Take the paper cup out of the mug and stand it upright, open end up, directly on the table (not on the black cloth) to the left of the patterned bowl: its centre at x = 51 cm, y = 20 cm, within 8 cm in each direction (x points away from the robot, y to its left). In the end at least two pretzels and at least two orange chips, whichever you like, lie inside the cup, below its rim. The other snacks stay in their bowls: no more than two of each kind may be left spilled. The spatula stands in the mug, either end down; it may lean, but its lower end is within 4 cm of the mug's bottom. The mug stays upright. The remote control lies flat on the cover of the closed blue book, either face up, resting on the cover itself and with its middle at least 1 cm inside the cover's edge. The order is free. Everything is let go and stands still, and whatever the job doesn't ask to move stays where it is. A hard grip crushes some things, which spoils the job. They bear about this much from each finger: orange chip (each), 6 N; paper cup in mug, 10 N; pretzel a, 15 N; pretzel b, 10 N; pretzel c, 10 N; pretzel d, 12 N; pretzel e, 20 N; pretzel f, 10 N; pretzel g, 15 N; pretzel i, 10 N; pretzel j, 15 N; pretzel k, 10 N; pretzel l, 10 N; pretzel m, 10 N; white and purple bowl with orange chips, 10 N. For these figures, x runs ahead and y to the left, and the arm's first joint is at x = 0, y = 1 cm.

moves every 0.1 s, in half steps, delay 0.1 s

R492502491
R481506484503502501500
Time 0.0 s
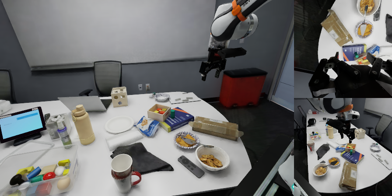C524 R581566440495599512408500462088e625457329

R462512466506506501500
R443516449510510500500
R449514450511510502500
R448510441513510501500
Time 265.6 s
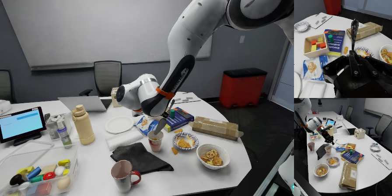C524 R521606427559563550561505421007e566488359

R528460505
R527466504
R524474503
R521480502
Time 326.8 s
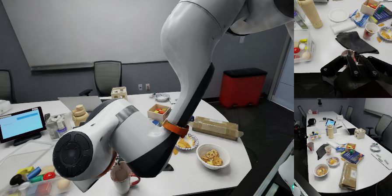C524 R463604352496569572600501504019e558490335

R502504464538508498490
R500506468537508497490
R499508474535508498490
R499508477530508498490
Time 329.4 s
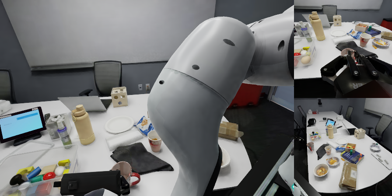C524 R462609339498536593600501501019e548510315

R507498500
R506498498
R506498498
R505498497
R505498497
R505498497
R505498497
R505498497
R505498497
R505496497
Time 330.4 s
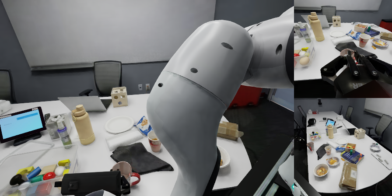C524 R462609339499536593600501501019e548511315

R504496499
R503498501
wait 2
R502500499
R502500496502502499490
R502504492503502498490
R502506489506502498490
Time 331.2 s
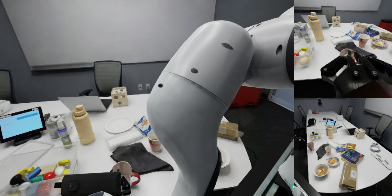C524 R463609339500535594600501500019e548511315

R502506489506500498490
R501508487509500499490
R498508487510500500490
R497506492509500499490
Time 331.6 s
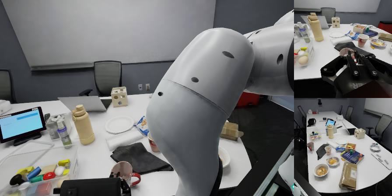C524 R463610337501532595600500499019e547514313

R495506493507498500527
R495506496507498500527
R494504499506498501527
R493500500506498501519
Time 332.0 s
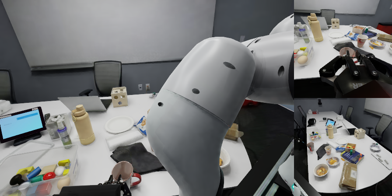C524 R464611335501530595600499499036e547516312

R489496502504498502510
R491494504
R491494504
R492494503
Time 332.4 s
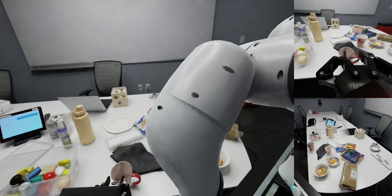C524 R464611335502530595600500498046e547517311

R492496503
R492496503
R492496503
R492496503
R492494503
R492496503
R494498502
R496498501
R496498501
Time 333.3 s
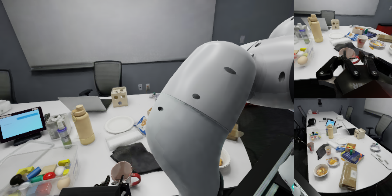C524 R463611336501529596600500499046e547517311

R496498501
R496498501
R496498501
R496500501
R496500501
R496500501
R496500501
R496500501
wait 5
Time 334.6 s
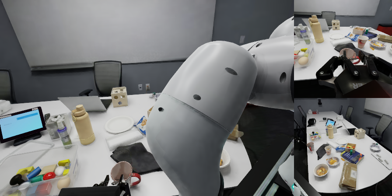C524 R463610336500529596600500499046e547517311

hold
R499496496
R500488493
R500472486
R501456477
R504434473
R510416472
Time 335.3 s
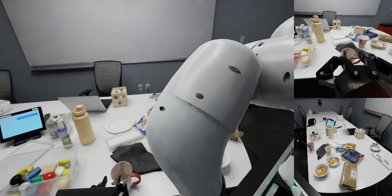C524 R461608333499529596600501501046e547516310

R515400473
R521392474
R524408479
R529426485499504496500
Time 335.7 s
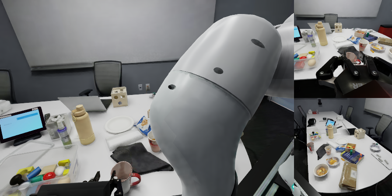C524 R459594329498528596600502502046e549511308

R530454494499504496500
R533476499499504496500
R533488502499504496500
R533490502499504496500
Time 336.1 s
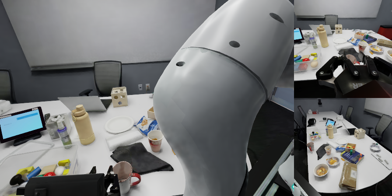C524 R459590328497528596600502502046e551508308

R531490503499504496500
R530488501499504496500
R530488501499504496500
R530488501499504496500
R530488501499506496500
R530488501499506496500
R524488500
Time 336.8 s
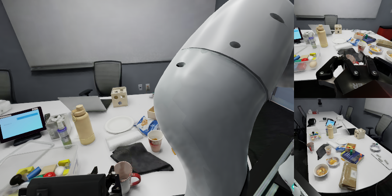C524 R460590328499528596600501501046e551508308

R520490501
R520492501
R520492501
R520492501
R520492501
R520492501
R516492501
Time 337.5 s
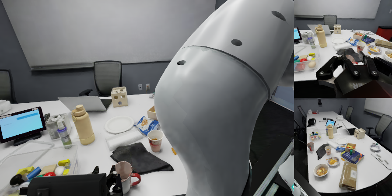C524 R461589328500528596600500500046e551507308

R511494502
R505498504
R503500505
R502502503
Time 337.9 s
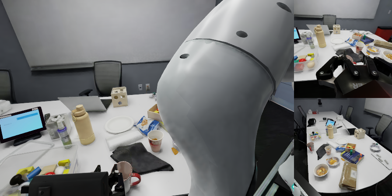C524 R463588328500528596600500500046e552506308

R502504503
hold
hold
hold
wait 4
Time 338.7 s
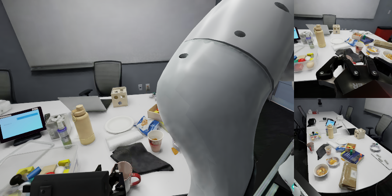C524 R463588328501528596600499500046e552506309

hold
hold
hold
hold
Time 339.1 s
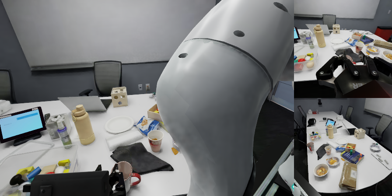C524 R463588328501529596600499500046e551506309

hold
hold
hold
hold
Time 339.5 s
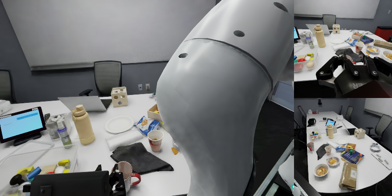C524 R463588328501529596600499500046e551506309

done
